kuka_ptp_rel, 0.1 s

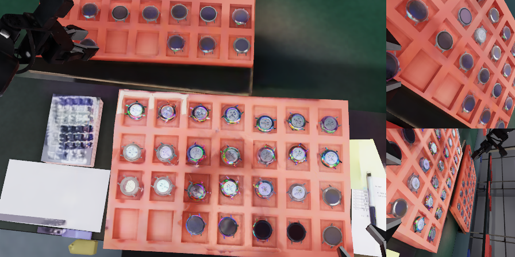R joints 75 -41 -25 -121 -34 -27 29, 213 -306 147, 74 61 -28, 63 -77 0, 69. L joints -56 53 -54 -76 34 41 -44, 589 311 132, 40 -47 -79, -76 -66 0, 42. Camera 212 23 948, 24 2 -97, 10 -99 0

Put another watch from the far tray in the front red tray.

R: PTP_REL {A1 0.45, A2 0.06, A3 -0.56, A4 0.08, A5 -0.27, A6 -0.14, A7 0.26}
R: GRIP(69.9)
L: PTP_REL {A1 1.66, A2 1.95, A3 0.85, A4 -4.44, A5 1.86, A6 1.13, A7 2.10}
L: GRIP(27.7)
